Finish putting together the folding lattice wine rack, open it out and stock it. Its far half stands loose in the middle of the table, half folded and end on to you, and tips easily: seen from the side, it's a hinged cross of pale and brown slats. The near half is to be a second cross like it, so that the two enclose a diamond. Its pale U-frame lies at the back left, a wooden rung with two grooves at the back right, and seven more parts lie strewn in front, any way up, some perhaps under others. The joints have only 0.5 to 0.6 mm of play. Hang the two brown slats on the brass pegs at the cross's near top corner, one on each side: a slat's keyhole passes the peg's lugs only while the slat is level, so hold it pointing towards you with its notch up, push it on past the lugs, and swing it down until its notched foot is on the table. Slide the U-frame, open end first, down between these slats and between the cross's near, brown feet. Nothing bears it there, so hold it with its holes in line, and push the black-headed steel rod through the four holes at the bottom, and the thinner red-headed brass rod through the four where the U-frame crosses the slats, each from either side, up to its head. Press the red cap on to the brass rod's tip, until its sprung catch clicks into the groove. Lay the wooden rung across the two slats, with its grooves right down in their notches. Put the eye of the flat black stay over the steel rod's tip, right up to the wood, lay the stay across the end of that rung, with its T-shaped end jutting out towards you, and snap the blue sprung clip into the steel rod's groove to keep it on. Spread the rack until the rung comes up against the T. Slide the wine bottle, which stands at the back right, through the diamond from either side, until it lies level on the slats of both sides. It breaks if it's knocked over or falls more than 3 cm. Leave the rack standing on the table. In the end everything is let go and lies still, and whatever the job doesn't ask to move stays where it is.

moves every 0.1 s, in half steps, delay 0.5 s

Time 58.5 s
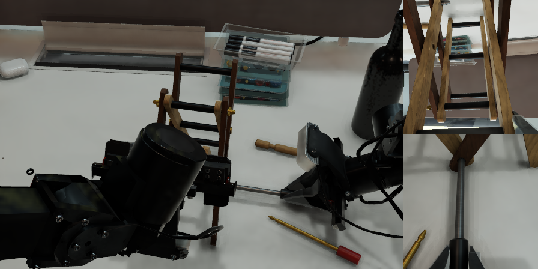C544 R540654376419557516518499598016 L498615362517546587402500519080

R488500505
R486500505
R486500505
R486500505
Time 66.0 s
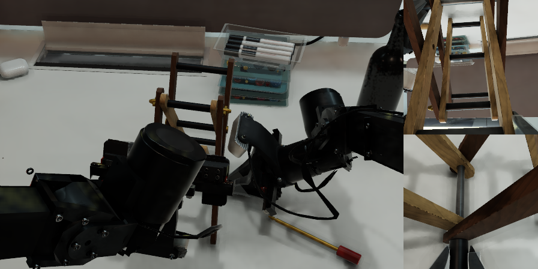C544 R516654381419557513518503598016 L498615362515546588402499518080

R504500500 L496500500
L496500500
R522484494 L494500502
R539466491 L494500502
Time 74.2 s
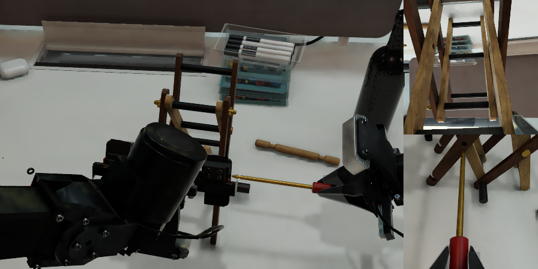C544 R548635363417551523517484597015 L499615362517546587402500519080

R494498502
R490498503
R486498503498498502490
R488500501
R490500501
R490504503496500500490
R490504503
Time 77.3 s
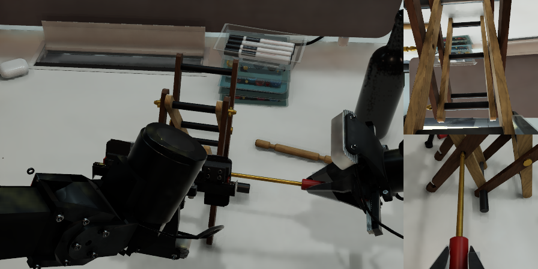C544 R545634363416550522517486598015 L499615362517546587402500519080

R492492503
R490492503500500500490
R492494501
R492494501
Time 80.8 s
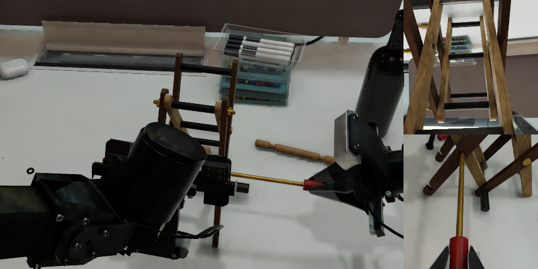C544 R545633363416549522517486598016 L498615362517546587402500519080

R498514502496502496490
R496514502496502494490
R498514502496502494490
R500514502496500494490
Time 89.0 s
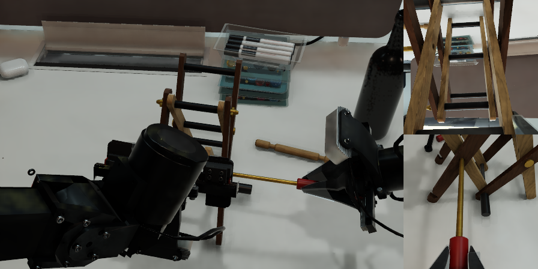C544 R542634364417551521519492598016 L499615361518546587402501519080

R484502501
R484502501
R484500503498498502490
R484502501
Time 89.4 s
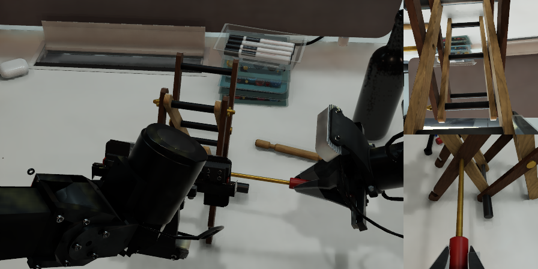C544 R540634364417551521520494598016 L498615362516546587402500518080

R484502501496498502490
R482502501
R480502501
R484502501
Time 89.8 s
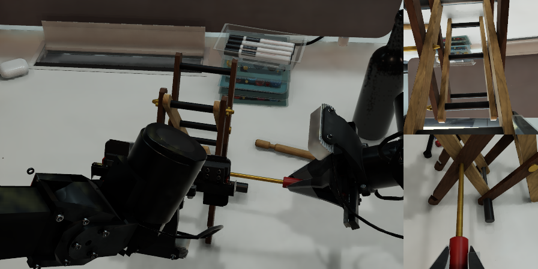C544 R538634364417551520521494598015 L498615362516546587402500518080

R482502503498498502490
R480502503
R482502501496498502490
R482504501
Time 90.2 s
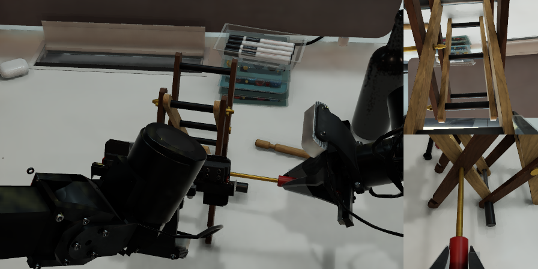C544 R536633365417552520521496598016 L498615362516546587402500518080

R480504501
R482504501
R482504503
R480504503496498504490
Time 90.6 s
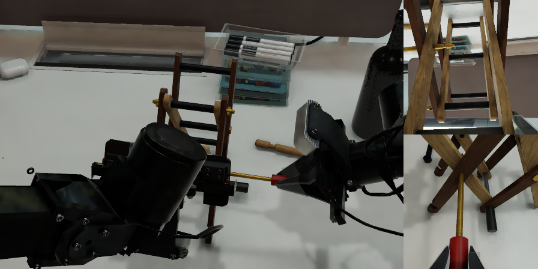C544 R534633365417552519520497598016 L498615362516546587402500518080

R482504501
R482504501
R482502501
R482502503
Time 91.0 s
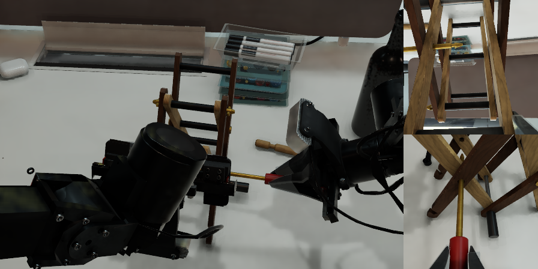C544 R532633366417552519521498598016 L498615362516546587402500518080

R482504503
R480504503498498502490
R480502503
R480502501
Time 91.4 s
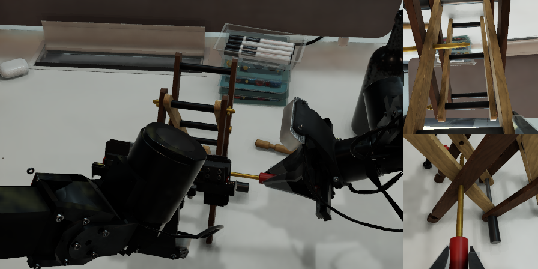C544 R530633366416552518521499598016 L498615362517546587402500518080

R486504501
R490504501
R492504501
R494502500
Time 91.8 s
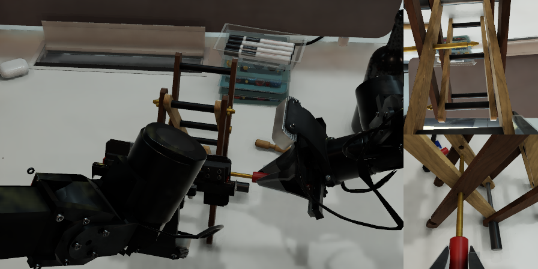C544 R527634367416552518521500598016 L498615362517546587402500519080

R494504500
R496502498
hold
hold
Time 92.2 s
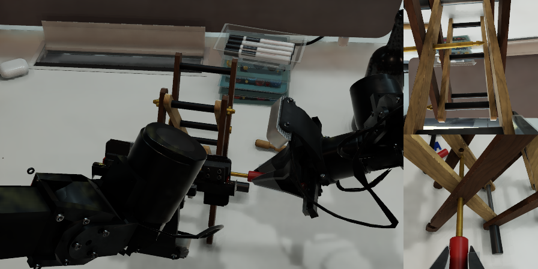C544 R526634367416552518521500598016 L498615362517546587402500519080

hold
R502502498
R506500498
R510502497498500502490
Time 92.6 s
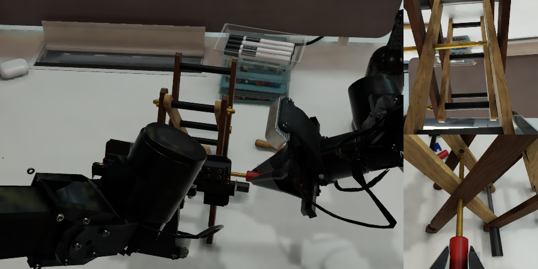C544 R525634367416552517520500598016 L498615362517546587402500519080

R512502497
R512504497498498504490
R512504497
R510502497
R506502498
R504502498
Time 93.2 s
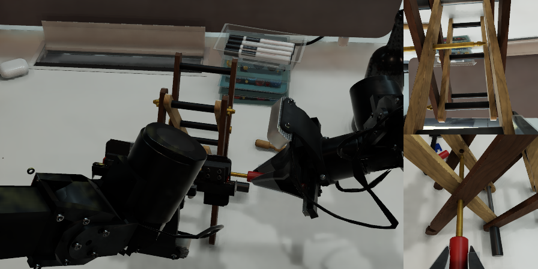C544 R526634367416551517520501598016 L498615362517546587402500519080

R504502498
R504502498
R504502498
hold
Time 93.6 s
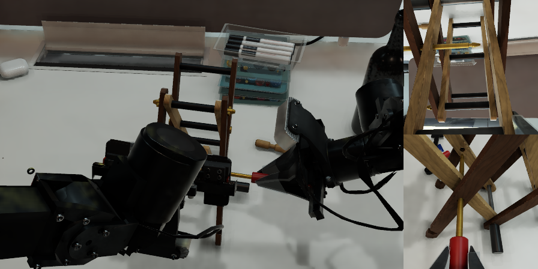C544 R527634367414549516519501598016 L498615362517546587402500519080

hold
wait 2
R494502500496500500490
R488500501
R488500503496500502490
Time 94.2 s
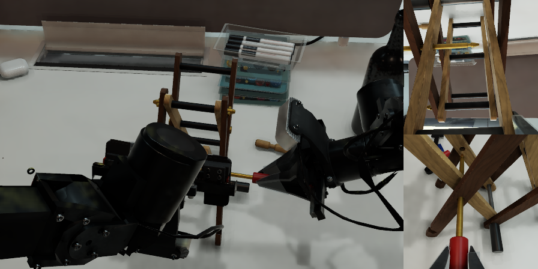C544 R527634367414549516519501598016 L498615362517546587402500519080

R486502503
R484500503
R482500503498500500490
R482500503
R486500503
R492502503
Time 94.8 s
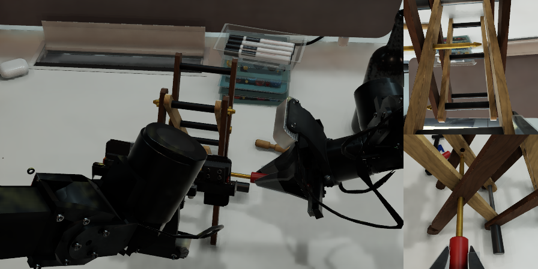C544 R526634367414549515519503598016 L498615362517546587402500519080

R494502500
R494500500
R494500502
R494502500
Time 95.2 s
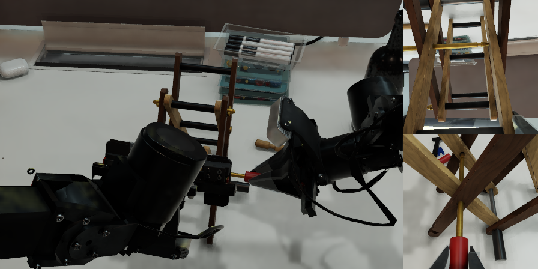C544 R525634367414549515519504598016 L498615362517546587402500519080

R496502500
hold
hold
hold
hold
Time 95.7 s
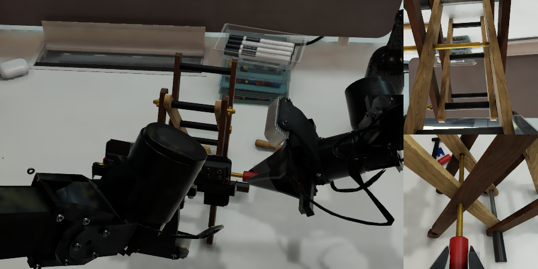C544 R524634367414549515519504598016 L498615362517546587402500519080

R498500500
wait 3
R486500503
R484500503
R486500503
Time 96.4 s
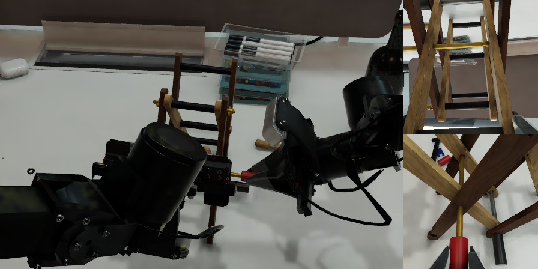C544 R523634367414549515519504598016 L498615362517546587402500519080

R492500503
R492500503
R492500503
R492500503
R492500503
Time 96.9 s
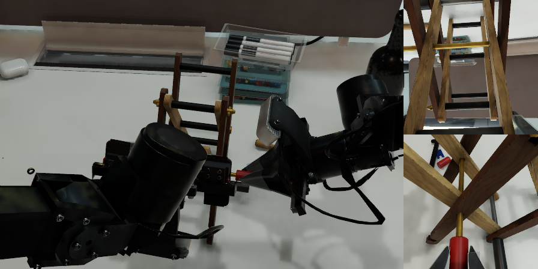C544 R521634368414549515519504598016 L498615362517546587402500519080

R490500503
R490500503
R490500503
R492500505
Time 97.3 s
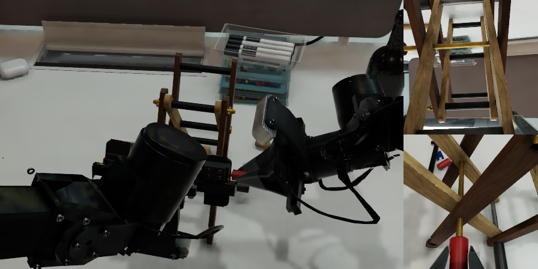C544 R520634368414549515519504598016 L498615362517546587402500519080

R492500505
R492498505
R494498504
R494498504
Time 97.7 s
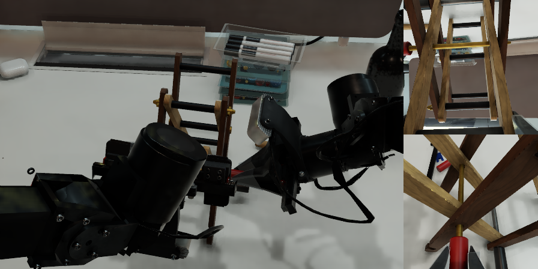C544 R518634368414549515519504598016 L498615362517546587402500519080

R492498507
R492498507
R492498505
R492498505
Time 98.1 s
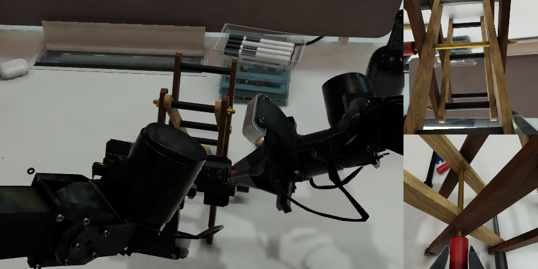C544 R517634369414549514519504598016 L498615362517546587402500519080

R490498507
R490498507502500502490
R490498505502496502490
R488496505502492502490
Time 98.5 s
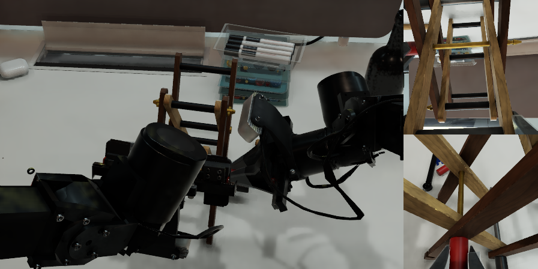C544 R516634369414549514519505598016 L498615362517546587402500519080

R490496503502494502490
R492496499 L504500498
R490494499 L504500498
R488492499 L504500498
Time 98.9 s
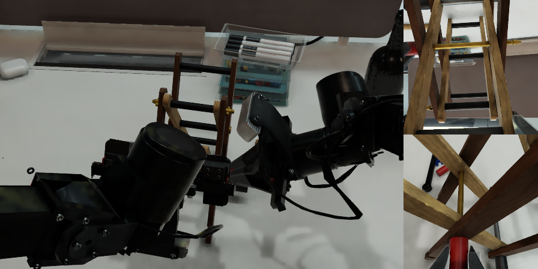C544 R515634369414549514519505598016 L498615362516546587402500518080

R500500500500500500490 L504500498
L504500498
L504500498
L504500498
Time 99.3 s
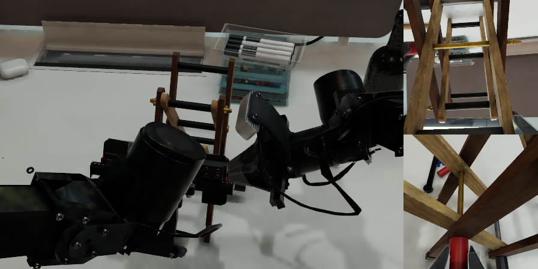C544 R515634370413548512518506598016 L498615362515546587402500518080

L504500498
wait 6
L502500498500500500514
L502500498500500500509
L502500500500500500507
L496500504
L494500504
L496500504
L489488479
L481476453
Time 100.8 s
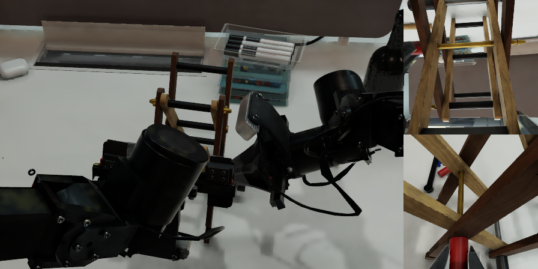C544 R515634369413548512517506598016 L499615362516546587402500518088

L453492453490492495494
R502498504 L428516469479488487494
R504498504 L401554491465480482485
R506498504 L386574506459472481488
R504498504 L385582512452464479479
R504500504 L391582512448460477484
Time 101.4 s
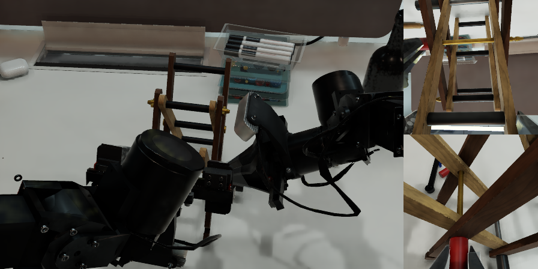C544 R514634369413548512517506598016 L498613358517546587402501519088

R504500502 L400584527443448482466
L409588540437440488473
L431588543444436506484
L448584536451436521500
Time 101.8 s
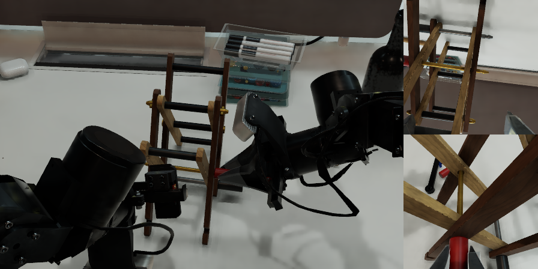C544 R514635369413548512517506598015 L483620355519561577402520508068

L463554513471458522500
L462524495487478517500
L467502492497490510500
L472500498499494510500
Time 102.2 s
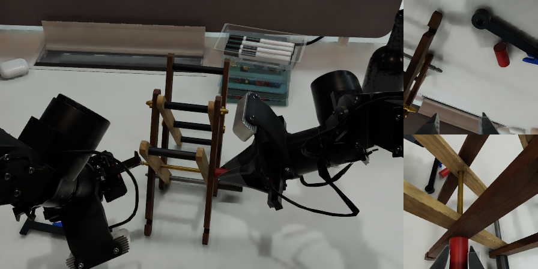C544 R514635369413548512517506598015 L468635363508583555409529469031

L472502496499494510500
L472502496499496510500
L480500497499496508500
L488500497
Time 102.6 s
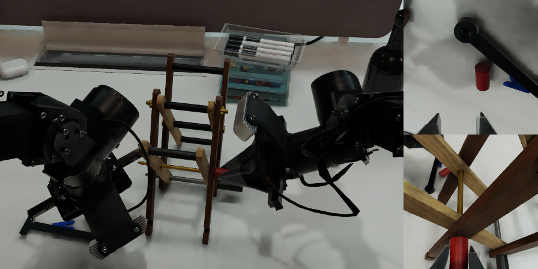C544 R514635369413548512517506598015 L465643366493591541417518447029

L494498498
hold
hold
hold
